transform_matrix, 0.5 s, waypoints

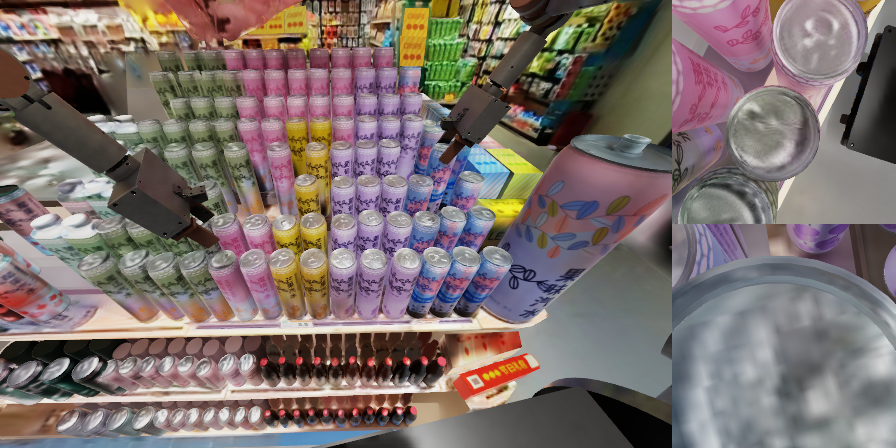R 657 -378 370, 12 39 -91, 95 -31 -1, 62. L 517 179 328, 13 -38 -92, -95 -31 -1, 72. Base. Head -10 42. Camera 149 -14 617, 75 -12 -65, -17 -99 -1
right matrix: 0.286 0.951 0.117 0.657 0.868 -0.309 0.389 -0.378 0.406 -0.009 -0.914 0.370; gripper: 0.062
left matrix: 0.281 -0.951 0.131 0.517 -0.872 -0.310 -0.380 0.179 0.402 -0.007 -0.916 0.328; gripper: 0.072
base: 0.000 0.000 0.000
head: -0.176 0.731

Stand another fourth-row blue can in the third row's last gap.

right matrix: 0.287 0.951 0.117 0.610 0.868 -0.310 0.388 -0.374 0.406 -0.010 -0.914 0.368; gripper: 0.021
left matrix: 0.281 -0.951 0.130 0.517 -0.873 -0.309 -0.378 0.180 0.400 -0.008 -0.917 0.328
head: -0.174 0.729
